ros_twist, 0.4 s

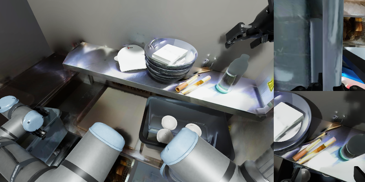R 374 -356 733, 50 0 -87, 2 -100 1, 87. L 260 542 204, -1 0 -100, -29 -96 0, 13. Camera -91 1 974, 69 0 -72, 2 -100 2

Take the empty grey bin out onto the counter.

right_twist: {linear: {x: 0.000, y: 0.000, z: 0.000}, angular: {x: 0.00, y: 0.00, z: 0.00}}
right_gripper: {position: 0.087}
left_twist: {linear: {x: 0.050, y: -0.032, z: 0.007}, angular: {x: -0.01, y: 0.03, z: 0.02}}
left_gripper: {position: 0.000}
